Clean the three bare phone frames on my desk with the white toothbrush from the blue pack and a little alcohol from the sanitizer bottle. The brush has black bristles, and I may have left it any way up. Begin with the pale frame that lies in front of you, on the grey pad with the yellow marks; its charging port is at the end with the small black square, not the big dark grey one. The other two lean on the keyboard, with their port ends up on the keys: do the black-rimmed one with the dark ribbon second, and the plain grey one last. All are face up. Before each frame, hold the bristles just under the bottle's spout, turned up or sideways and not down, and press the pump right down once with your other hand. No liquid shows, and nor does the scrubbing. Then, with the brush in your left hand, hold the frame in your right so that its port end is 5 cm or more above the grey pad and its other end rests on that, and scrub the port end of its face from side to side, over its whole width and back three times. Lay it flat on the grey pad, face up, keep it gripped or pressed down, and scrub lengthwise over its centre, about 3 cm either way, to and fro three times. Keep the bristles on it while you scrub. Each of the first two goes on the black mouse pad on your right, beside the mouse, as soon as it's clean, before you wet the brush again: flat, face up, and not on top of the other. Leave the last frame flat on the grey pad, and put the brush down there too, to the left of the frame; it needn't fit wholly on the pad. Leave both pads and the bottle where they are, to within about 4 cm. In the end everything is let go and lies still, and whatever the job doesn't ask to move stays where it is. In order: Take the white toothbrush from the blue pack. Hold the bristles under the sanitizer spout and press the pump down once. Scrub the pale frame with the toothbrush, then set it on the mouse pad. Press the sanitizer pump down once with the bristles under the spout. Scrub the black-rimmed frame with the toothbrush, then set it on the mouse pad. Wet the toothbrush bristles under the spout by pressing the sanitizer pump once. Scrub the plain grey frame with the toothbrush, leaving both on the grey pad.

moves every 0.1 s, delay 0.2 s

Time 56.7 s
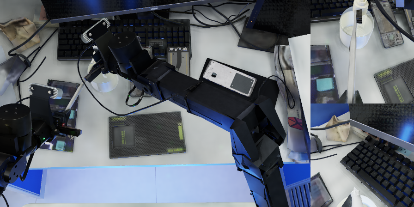C567 R466676366436549560569500573000 L452682324534562571594482470007

R514568482485499485500
R515570481484499484500
R516568480484499484500
R516563480484499484500
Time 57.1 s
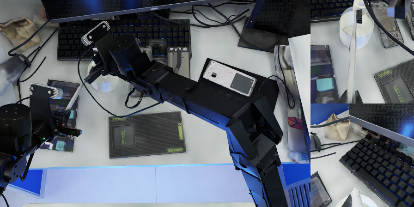C567 R466679366437549560569500572000 L452682324534562571594482470007

R516562480485499485500
R516562480485499485500
R516562480484499484500
R517562480484499484500
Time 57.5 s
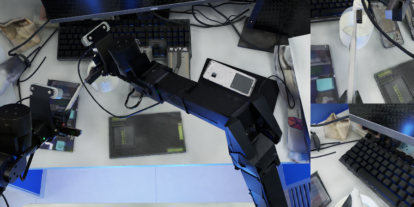C567 R466680366437549560569500572000 L452682324534562571594482470007

R517562480484499484500
R517562480484499484500
R516563480484499484500
R514548483487499487500
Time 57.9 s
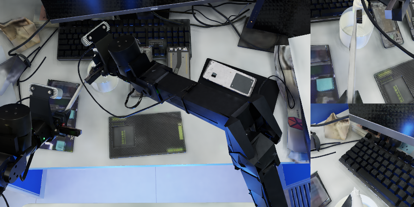C567 R466680366437549560569500572000 L452682324534562571594482470007

R511534487490499490500
R507512492494499494500
R502490498498500498500
R504484495499500499500
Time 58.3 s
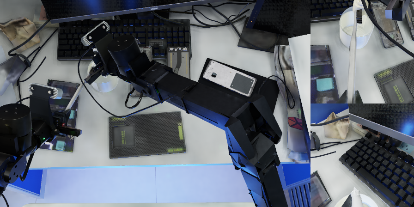C567 R466680366437550560569500573000 L452682324534562571594482470007

R508485492
R523494480498501498500
R537496471499503500500
R550510482498512500540
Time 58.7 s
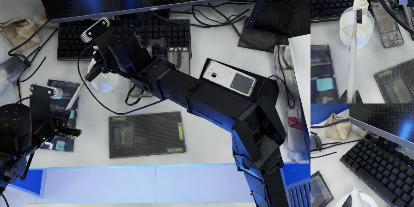C567 R468675364438552559569500572000 L452682324534562571594482470007

R557522498497521499540
R563531507496528498540
R565533509496530498540
R561530509496529498540
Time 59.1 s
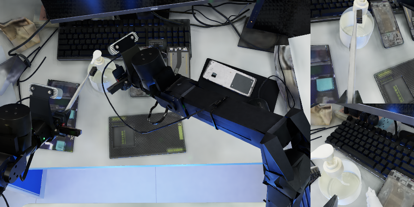C567 R490683359454556569584500555044 L452682324534562571594482470007

R559529509496528499527
R560531507496528499511
R561533506496528498500
R544528504497520498500
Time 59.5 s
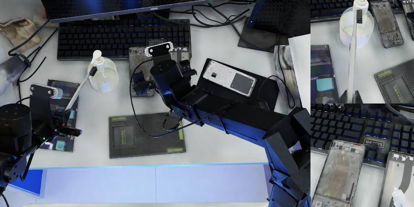C567 R510694361480561577597500526085 L452682324534562571594482470007

R526524501497512499500
R510513500499505500500
R505506499
R503502499
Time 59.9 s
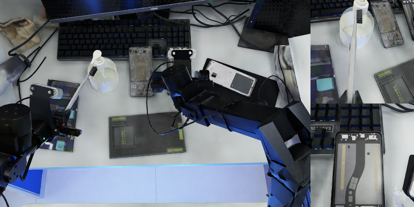C567 R525703363498563577600499504087 L452682324534562571594482470007

R503502499
R503503498
R503503498
R502502499
R502501499
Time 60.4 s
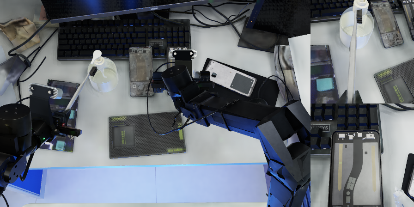C567 R525704363499563578600499502087 L452682324534562571594482470007

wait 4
R500502506
R500505511
R500508519500500501500
R499510525
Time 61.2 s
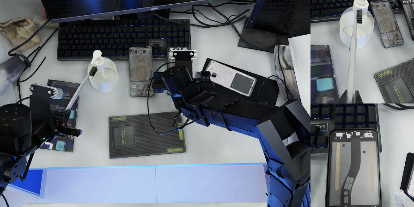C567 R526704364500563577600498501087 L452682324534562571594482470007

R497509520502498502500
R496508512502498501500
R494504506
R496503504
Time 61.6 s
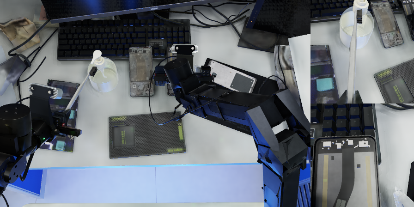C567 R527709371501563577600499500087 L452682324534562571594482470007

R497499503
R496497503
R496498502
R496498502
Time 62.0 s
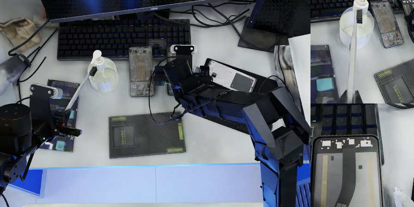C567 R527710372501563577600499500087 L452682324534562571594482470007

R496498502500498501460
R497499501500498501460
R499500500500499500460
R500499500500500500460
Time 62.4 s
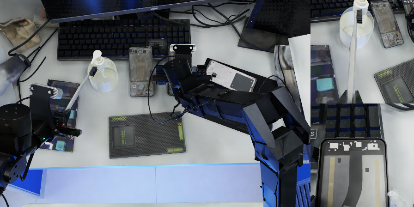C567 R526710372499563578600500501074 L452682324534562571594482470007

R500499500500500500460
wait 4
R500493500502500500490 L499500490
R500485499504500500490 L498500480500501501494
R493480492505492501490 L495506480506509507494
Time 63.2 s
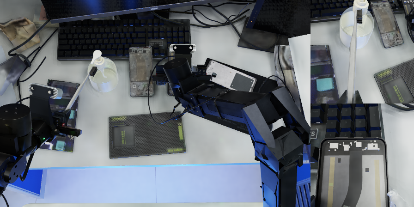C567 R526710372499563578600499502074 L451681324535561571594482470007

R486476487507483502490 L494511484512517512494
R475482476506471503490 L495511494519526516494
R469488468506462503490 L498507503525531519494
R468491462505458504490 L501503509528534521494
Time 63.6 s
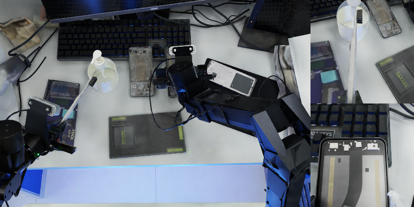C567 R522704366483560578598501521074 L449685317540556573589497454007

R468489459506457504490 L502499512528535521494
R471488454506457504490 L505494514529535521494
R472489450506456504490 L507492515529535521494
R476491446505456504490 L510487517530535520494
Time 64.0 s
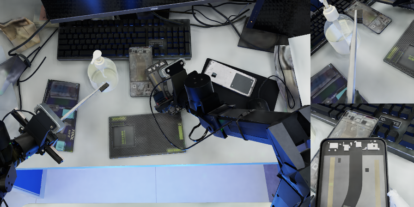C567 R512703350442556560574504568074 L448687321557547568560534427007

R480492443504456504490 L512486517529535520494
R485495442503458504490 L517484515529535520494
R489497442503459504490 L520485512528534520494
R494502458502471503490 L525484509526534520494
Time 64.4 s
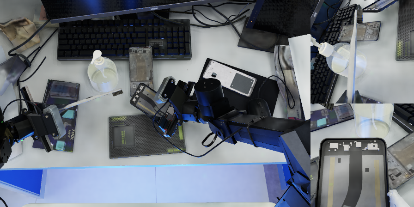C567 R505700331416550523528504596074 L451682329572541556514570430007

R497506475501483502490 L527483507525534520494
R498508489501492502490 L531482504525534519494
R499509494500496502490 L533482501524534519494
R499504496499498502490 L532485498522530518494
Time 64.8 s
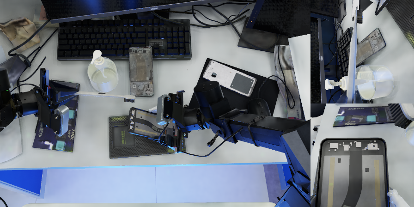C567 R504702321412548503504502600074 L459676335580545540474586457007

R498500496499498502490 L529489496520527517494
R498499496499498502490 L514502495511517511494
R498499496499498502490 L500513495504509505494
R498499495499498502490 L494516496500503502494
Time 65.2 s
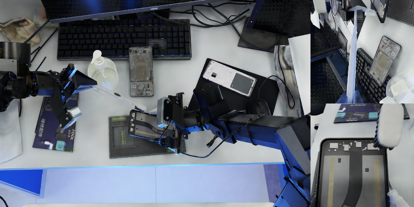C567 R504704321412548503504501600074 L471670336581554524445583500007

R498499495499498502490 L495513496
R499499496 L498506497
R499499498 L500503497
L501501497
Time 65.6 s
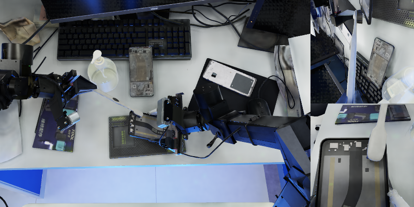C567 R503703320412547502503501600074 L469675336580556523443582502007

L501501497
L501500497
L501500497
L501500497
L501500497
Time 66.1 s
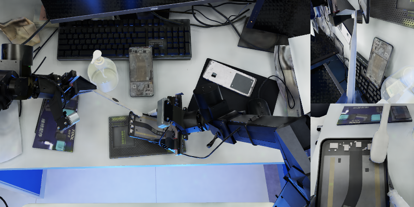C567 R503703320411546501502502600074 L469675335580556522443582502007

L501500498
hold
hold
hold
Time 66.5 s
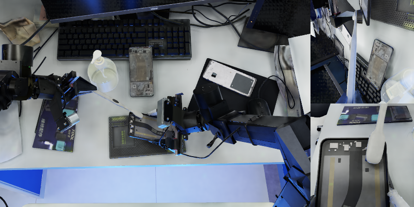C567 R503703320411546501502502600074 L469675335581555521443582501007

R500501500 L500502500
R500503500 L500504500
R500504500 L499505500
R500504500 L499506501
R500504500 L498507502
R500505500 L497508502
R501504499 L496508502
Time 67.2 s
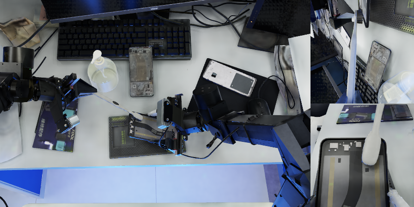C567 R503705320411546501502502600074 L469677334581555521443582501007

R501503500 L495508502
R501503500 L496506507503499501494
R501503500 L497504512505498502494
R501503500 L497504498499500503494
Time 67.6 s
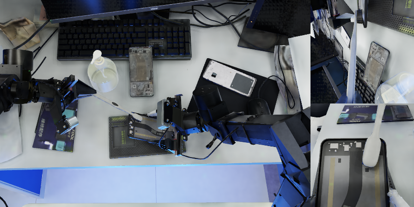C567 R503705320411546501501501600074 L468679335582553521445584501007

R501503500 L496505481491501503494
R501502500 L497507469485502503494
R501502500 L498507465484503503494
R501502500 L498505477490502502494
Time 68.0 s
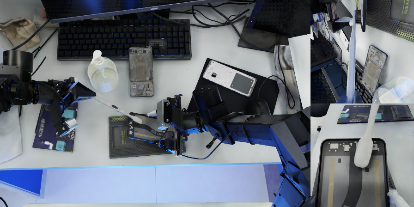C567 R503705320411546500501501600074 L467680330582555515445583496007

R501502500 L498503490496501501494
R501502500 L499500512506499501494
R501502500 L499498526512497501494
R502502500 L499497535516496501494
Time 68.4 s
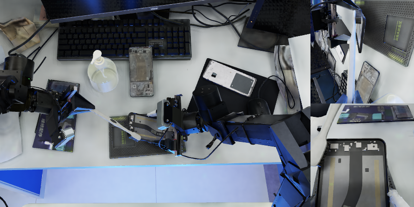C567 R503705320411546500501501600074 L467681325582557509444582491007

R501502500 L498498538516495501494
R501502500 L498499525511496502494
R501502500 L498500513505498502494
L497503492495500502494
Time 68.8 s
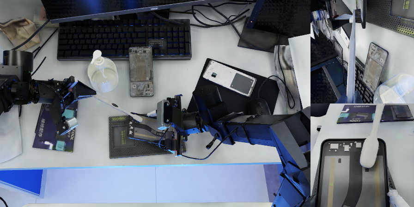C567 R503705320411546501501501600074 L468680335582553521445584503007

L497505477489501502494
L498506467485502503494
L498507464484503502494
L498505477490502502494
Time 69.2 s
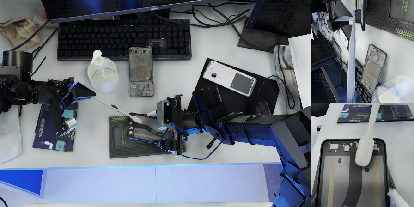C567 R503705320411546501501501600074 L467680330582555516445583496007

L499503490496501501494
L499499512505499501494
L499497526512497501494
L499497536516496501494
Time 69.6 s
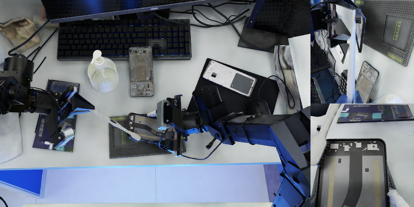C567 R503705320411546501501501600074 L467681325582557510444582491007

L499497538517496501494
L499499525510497501494
R501500500 L498500513505498502494
L498502492496500502494
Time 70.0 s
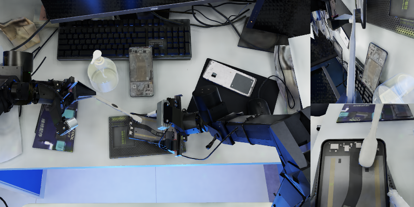C567 R503706320411546501501501600074 L467680336582553522445584504007

L498504478489501503494
L498505468485502503494
L498505465484503502494
L498504478490502502494
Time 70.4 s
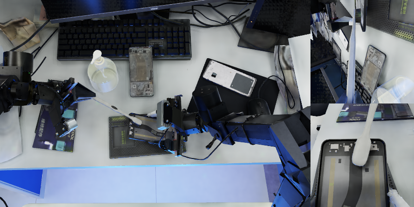C567 R503706320411546501501501600074 L467681331582555517445583498007

L499503490496501501494
L499499512506499501494
L499497526512497500494
R500500500 L499496534516496500494
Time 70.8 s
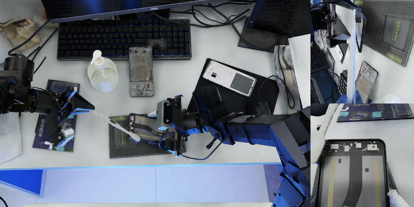C567 R503706320411546501501501600074 L467682325582557509444582490007

L499497535516496501494
L499499522509497501494
L498501510503498502494
L498502504
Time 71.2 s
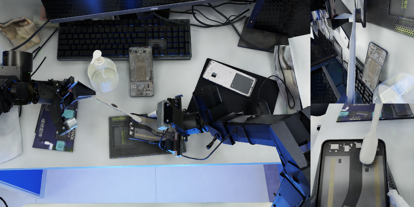C567 R503706320411546501502502600074 L467680335582553521445583503007

L498502504
L498502503
L498502503
L498502503
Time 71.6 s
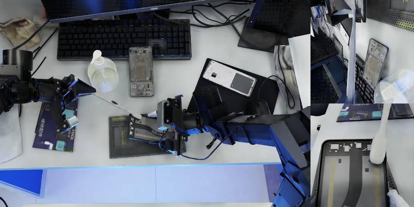C567 R503706320411546501502502600074 L467680336582553522445583503007

L498502503
L498502502
L498502502
L498501502
L498501502
L498501501
L499502501
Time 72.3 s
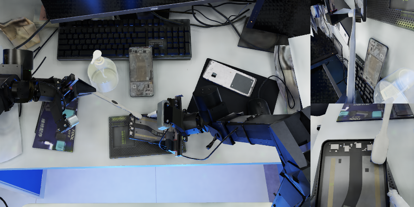C567 R503706320411546501502502600074 L467680336581554523444583503007

L499501501
hold
L499501501
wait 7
R499500500500500499490 L501496501
R499501500500500497490 L503492501500499500494
R498505500499500490490 L506485503502498498494
R496508500499500484490 L510478503505499494494
R496510500499500479490 L511485494504500489494
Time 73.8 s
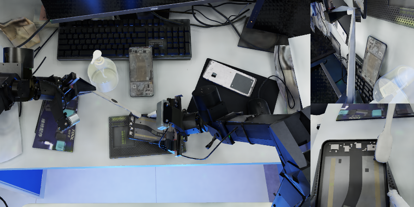C567 R503707320413549500502502600074 L467680338579556525441581503007

R496511500500500478490 L512496481501501486494
R498509500501500481490 L511503476499502485494
R499508500500500485490 L510500479501502484494
R499507501500500491490 L509502477501502484494
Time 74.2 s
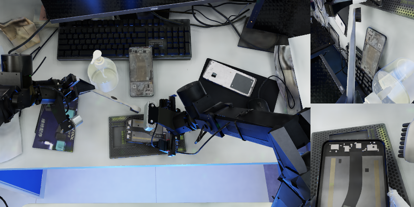C567 R502711319428569499502504600074 L467681337577553534442582503007

R498505501501499495490 L509504475501502485494
R498503502502499498490 L510506474500504486494
R497502502502499498490 L510507475499505488494
R496502503 L510506480498506490494
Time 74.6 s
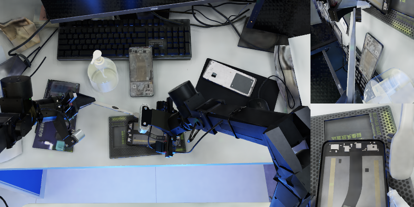C567 R502714319437577498503505600074 L466687331580545540450587502007

R496502503502499499490 L510504485499506491494
R496501502 L510504488499507492494
R497501502 L510505488498507492494
R497501502 L510503487497507492494
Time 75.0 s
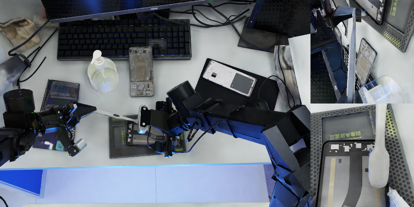C567 R502715319438578498502504600074 L466693328580543541453588501007

R497501502 L510502486496507492494
R497501502 L510497487497507493494
R497501501 L510496487497507493494
R497501502 L509496487497507494494
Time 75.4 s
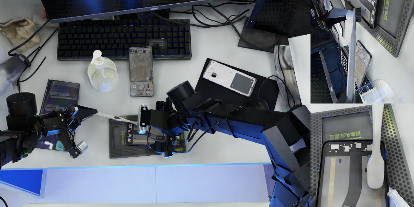C567 R502715319438578498502504600074 L466696328581542541454589500007

R497501502 L509495487497507494494
R497501502 L509495487497507494494
R497501502 L509495487497507494494
R497501502 L509495489498506494494
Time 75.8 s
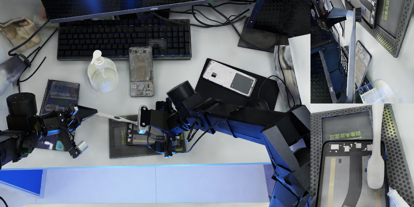C567 R502715319438578498502504600074 L466696328581542541454589499007

R497501502 L507495492499505495494
R497501502 L504495496500503497494
R497501502 L502497498
R497501502
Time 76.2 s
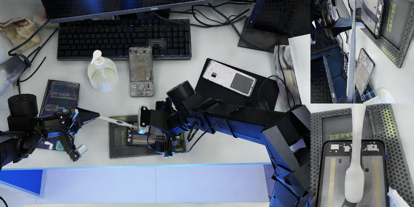C567 R502715319438578498502504600074 L468696325585539536458591500007

R497501501
R497501501
R497501502
R497501501
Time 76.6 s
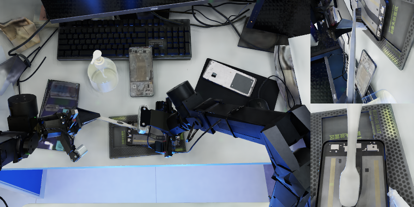C567 R502715319438578498502504600074 L469695325585539535459591500007

R498501501
R498501501
R498501501
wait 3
R501501500 L500503500
R502501499 L501506500
R503501499 L502509499
R504501499 L502511499
